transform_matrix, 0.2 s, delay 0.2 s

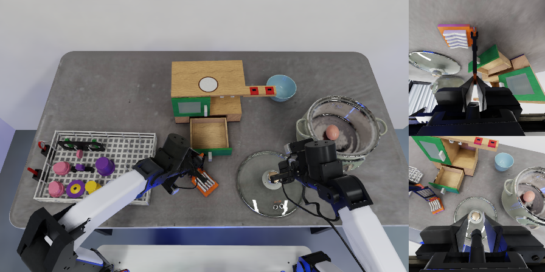R 274 -234 203, 55 15 -82, 27 -96 0, 31. L 327 17 128, 46 -49 -74, 74 67 1, 6. Camera -4 8 915, 46 -1 -89, 0 -100 1
right matrix: 0.790 0.268 0.551 0.274 0.219 -0.963 0.154 -0.234 0.572 -0.001 -0.820 0.203; gripper: 0.031
left matrix: -0.495 0.739 0.456 0.327 0.550 0.674 -0.494 0.017 -0.672 0.006 -0.740 0.128; gripper: 0.006

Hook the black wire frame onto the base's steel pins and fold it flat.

right matrix: 0.791 0.268 0.550 0.274 0.219 -0.963 0.154 -0.233 0.571 -0.001 -0.821 0.203; gripper: 0.032
left matrix: -0.424 0.737 0.526 0.315 0.474 0.675 -0.565 0.029 -0.772 0.010 -0.636 0.122; gripper: 0.000
